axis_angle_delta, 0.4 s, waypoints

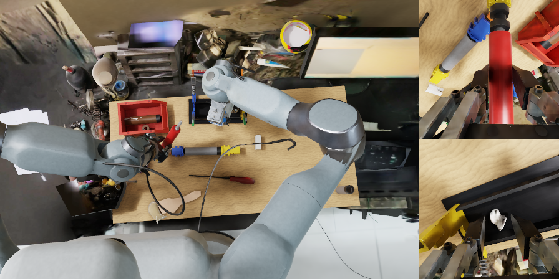R 445 -243 184, 0 -11 -99, 36 93 -10, 33. L 331 -43 282, 26 -29 -92, 77 64 1, 26. Camera 145 -157 1460, 16 -1 -99, -7 -100 0

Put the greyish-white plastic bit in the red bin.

right position: 0.1 -0.1 -0.6; rotation: 0.22 -0.93 0.28 0.3; gripper: 1.9
left position: 0.0 0.0 0.0; gripper: 0.0
